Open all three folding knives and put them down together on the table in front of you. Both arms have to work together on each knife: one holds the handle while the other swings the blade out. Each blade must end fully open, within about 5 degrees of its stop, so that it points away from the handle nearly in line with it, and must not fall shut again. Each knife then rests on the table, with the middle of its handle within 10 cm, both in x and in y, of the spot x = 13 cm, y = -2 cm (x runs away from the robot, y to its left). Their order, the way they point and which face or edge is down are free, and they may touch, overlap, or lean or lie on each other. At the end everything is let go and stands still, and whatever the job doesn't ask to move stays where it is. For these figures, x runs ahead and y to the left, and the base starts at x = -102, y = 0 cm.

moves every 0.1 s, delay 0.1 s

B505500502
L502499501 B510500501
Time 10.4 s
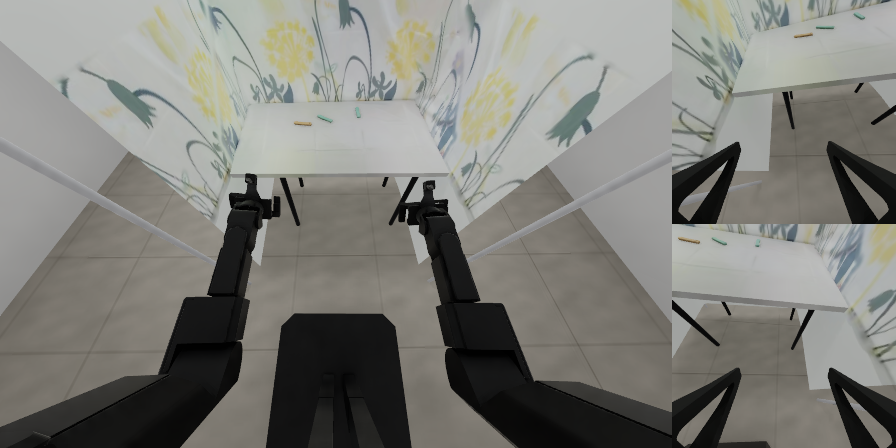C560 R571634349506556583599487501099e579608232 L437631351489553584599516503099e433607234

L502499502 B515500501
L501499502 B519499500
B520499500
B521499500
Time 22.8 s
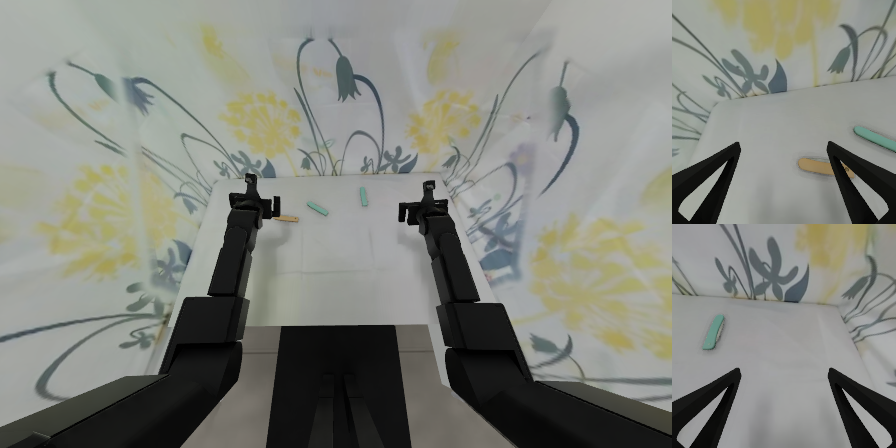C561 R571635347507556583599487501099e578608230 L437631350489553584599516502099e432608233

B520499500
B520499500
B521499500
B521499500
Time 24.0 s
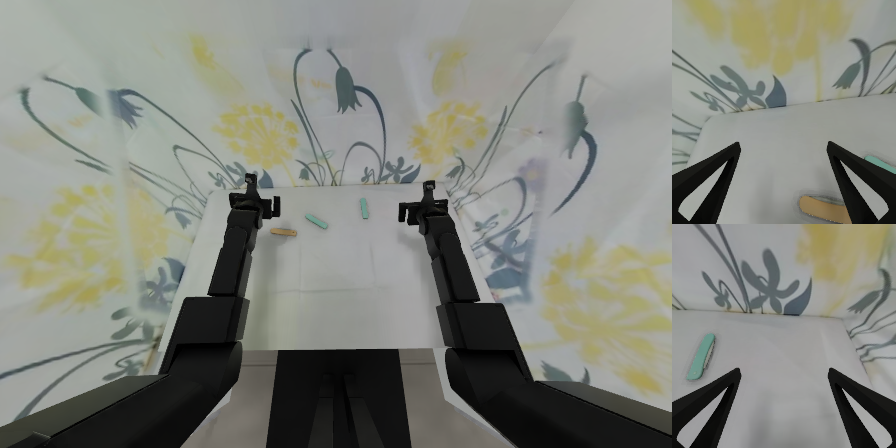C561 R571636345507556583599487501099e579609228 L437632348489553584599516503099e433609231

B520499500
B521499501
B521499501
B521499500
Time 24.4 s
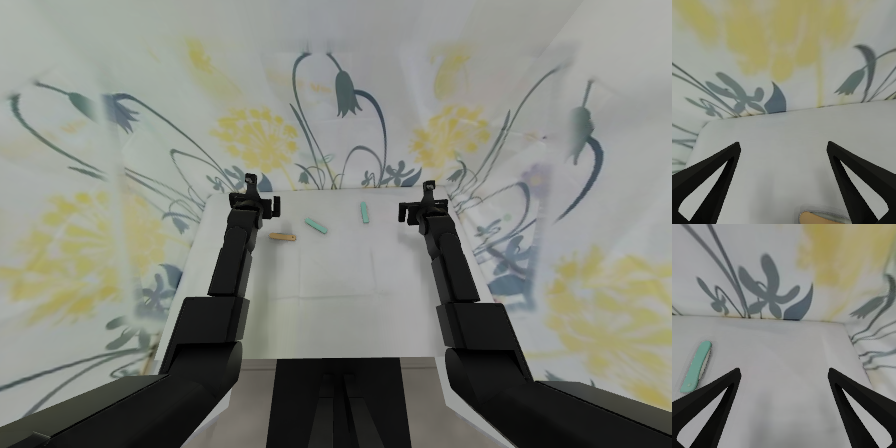C560 R572633346507556583599487501099e579607229 L438630350489553584599516502099e433606232

B521499500
B520499500
B520499500
B520499500
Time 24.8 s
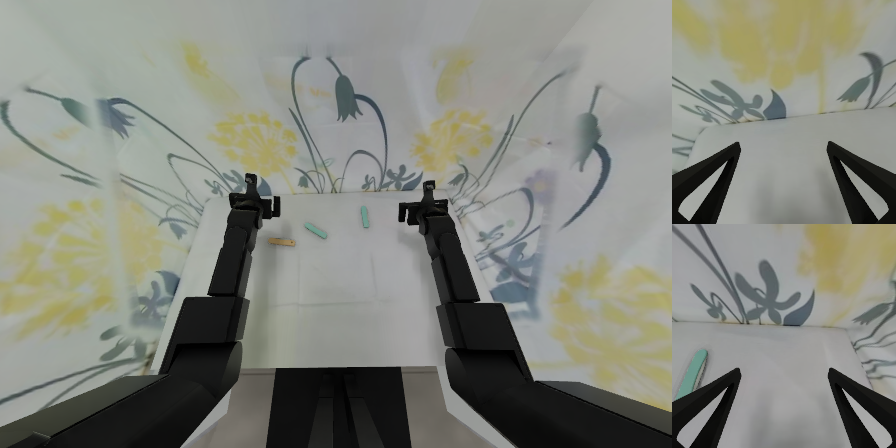C560 R569634349507556583599487500099e576607232 L435630353490553584599516502099e430607236

B520498500
B520498500
B520498500
B520499500
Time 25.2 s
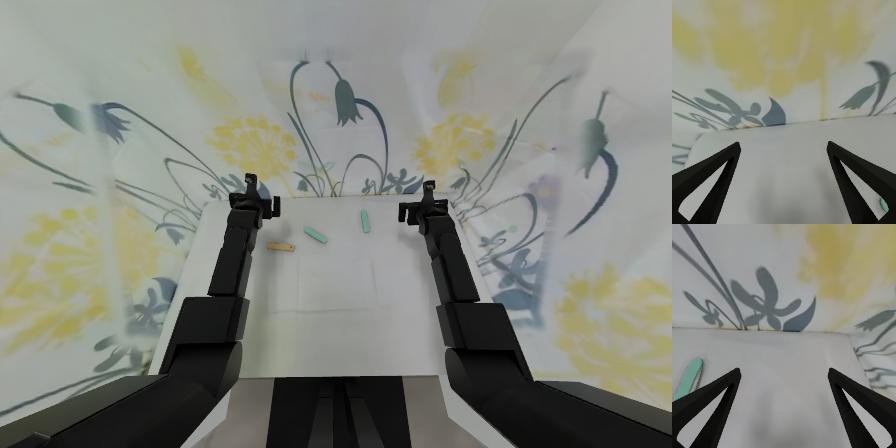C561 R572635349507556583599487501099e579609232 L438632352489553584599516503099e433608234

B521499500
B521499500
B521499501
B516499500
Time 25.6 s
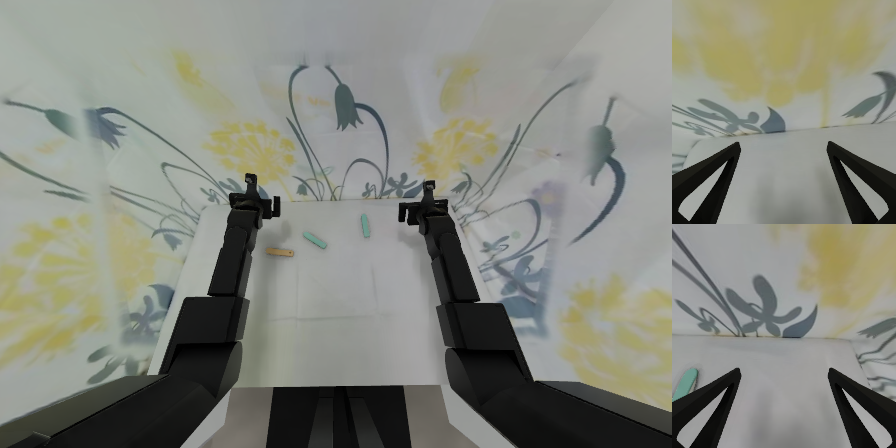C561 R571634349507556583599487501099e578608231 L437631352489553584599516503099e433607234

B510499500
B506499500
hold
hold
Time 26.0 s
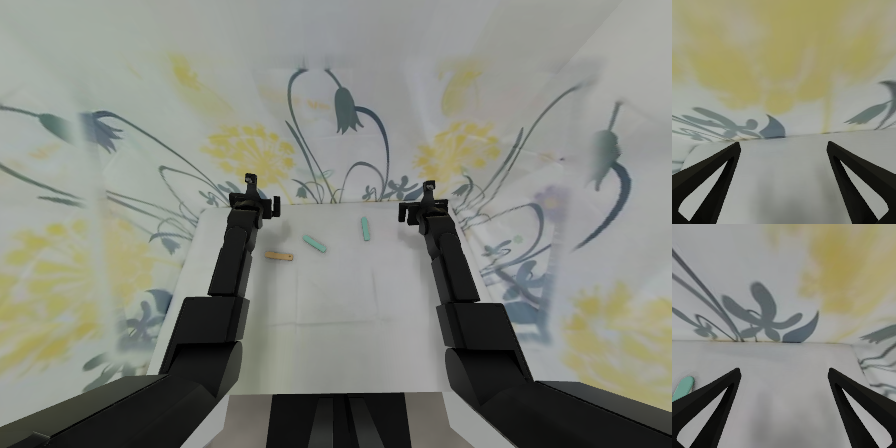C560 R570633348507556583599487501099e578606231 L436629351489553584599516502099e432606233

hold
hold
R489501496499495499460 L491500499500500500460
R478501492497491499460 L481500499500500500460
R470501489497490499465 L476500499500499501460
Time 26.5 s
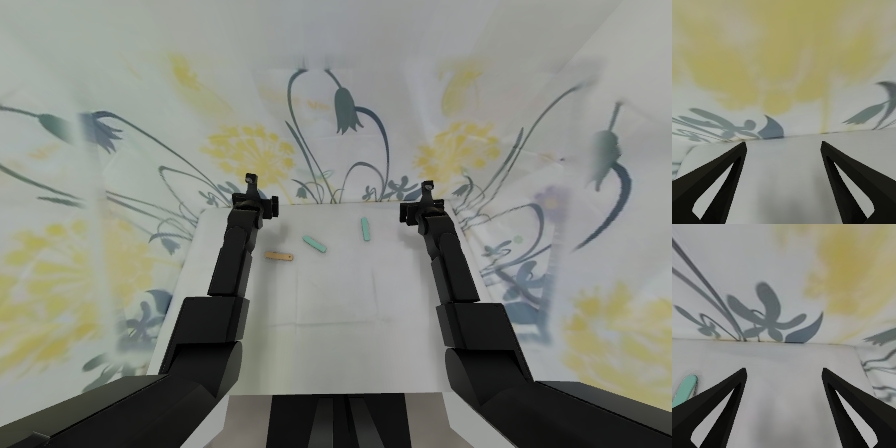C560 R566634347502558581599486507065e578606230 L437629351492553585599515501065e431606233

R467499487498490498485 L471501499499498501476
R465499486498490499500 L478504499499499500492
R464499487498490499500 L480504499
R463499486498491499500 L481503499
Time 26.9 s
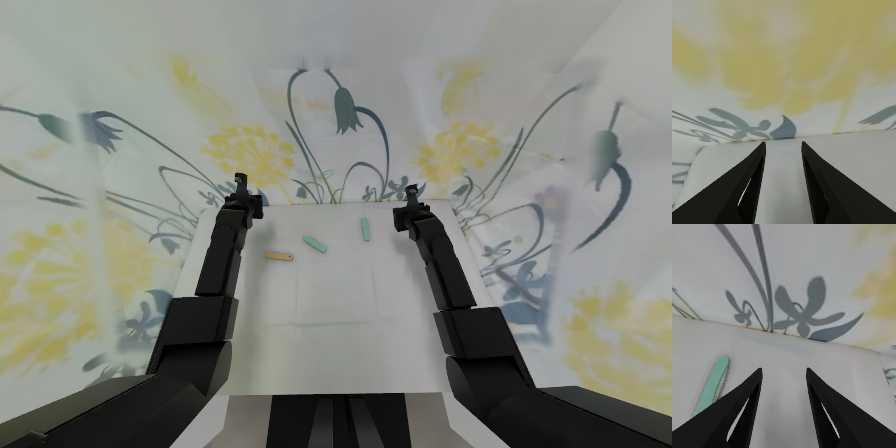C560 R554634342493561579597485520049e577607229 L429629351490552585599516502040e427604233

R460498486498491500500 L481502500
R472498491499494501500 L485503500
R474498491500494500500 L486503500
R469500489499492499500 L487502500
